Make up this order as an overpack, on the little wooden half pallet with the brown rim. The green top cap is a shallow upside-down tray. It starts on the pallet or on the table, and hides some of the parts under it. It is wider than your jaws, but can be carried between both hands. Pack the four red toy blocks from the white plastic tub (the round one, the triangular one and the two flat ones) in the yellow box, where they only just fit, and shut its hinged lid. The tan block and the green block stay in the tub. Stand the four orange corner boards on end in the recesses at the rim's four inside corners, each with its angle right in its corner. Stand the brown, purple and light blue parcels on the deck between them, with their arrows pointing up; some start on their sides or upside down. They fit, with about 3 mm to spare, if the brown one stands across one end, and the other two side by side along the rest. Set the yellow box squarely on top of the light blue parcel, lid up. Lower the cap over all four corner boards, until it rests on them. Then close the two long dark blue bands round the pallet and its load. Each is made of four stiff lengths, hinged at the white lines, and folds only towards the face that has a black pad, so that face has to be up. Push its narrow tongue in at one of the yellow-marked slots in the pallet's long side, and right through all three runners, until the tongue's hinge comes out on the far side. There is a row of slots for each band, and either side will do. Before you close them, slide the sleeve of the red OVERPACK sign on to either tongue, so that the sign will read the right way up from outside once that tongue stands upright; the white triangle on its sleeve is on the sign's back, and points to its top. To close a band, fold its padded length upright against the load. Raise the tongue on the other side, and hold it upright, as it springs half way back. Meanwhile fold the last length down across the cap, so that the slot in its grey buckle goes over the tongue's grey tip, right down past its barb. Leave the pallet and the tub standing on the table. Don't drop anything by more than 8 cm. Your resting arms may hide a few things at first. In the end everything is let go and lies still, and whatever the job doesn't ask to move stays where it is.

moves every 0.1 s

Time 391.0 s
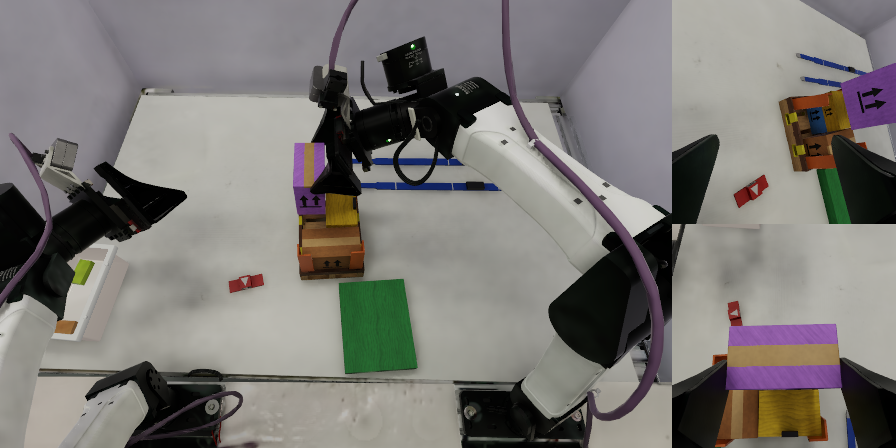C563 R487620333409542496496501600086 L425628325545530584574435484092

R500503500
R500502500
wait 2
R504507496501500501490
R509512491502499502490
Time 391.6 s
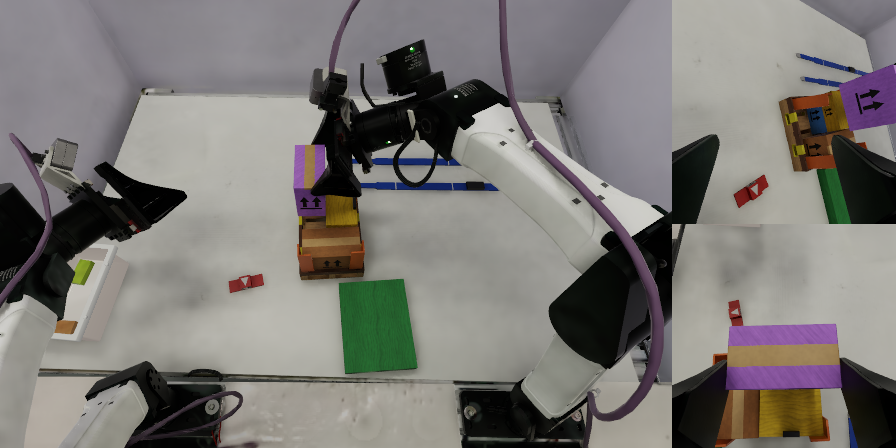C563 R488623333409542495496503600086 L425628325545530584574435484092

R514512485502499502490
R517501483504499504490
R516491483506498506490
R516490481506498506490
